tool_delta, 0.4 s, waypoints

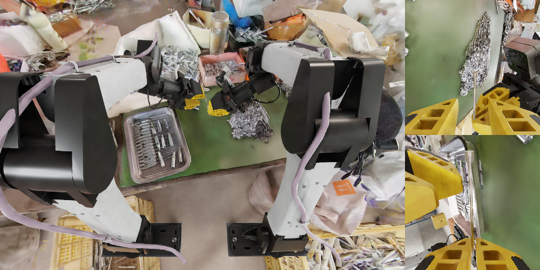R 31 444 301, -81 56 -19, 56 83 8, 2. L -10 437 342, 81 57 16, 55 -82 14, 27. Camera 550, 0 90 44, 100 0 0

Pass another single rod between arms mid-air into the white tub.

R499493498500501498498 L499502500500500500501
